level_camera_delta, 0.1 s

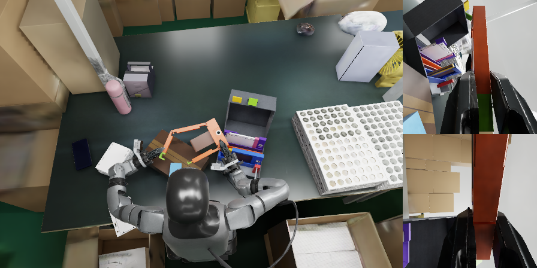R 62 919 455, -42 -32 85, -1 -93 -36, 14. L -184 931 430, 88 -19 43, -2 -93 -36, 14. Camera 1120, -2 88 47, 100 2 0

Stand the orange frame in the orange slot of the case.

R499500499500500500486 L488498510501497500497
